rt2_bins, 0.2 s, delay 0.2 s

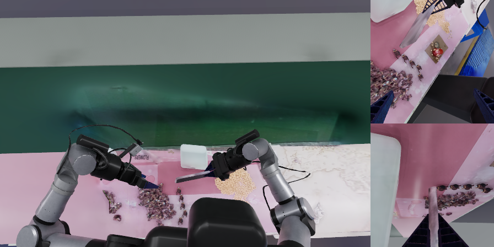R 352 -19 116, -18 59 -79, -95 -31 -1, 10. L 263 202 285, 0 -73 -69, -48 -61 64, 103. Camera 44 59 1234, 45 3 -89, 8 -100 1

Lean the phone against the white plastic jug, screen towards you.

0 133 123 114 115 148 104 255 128 128 128 128 128 128 0
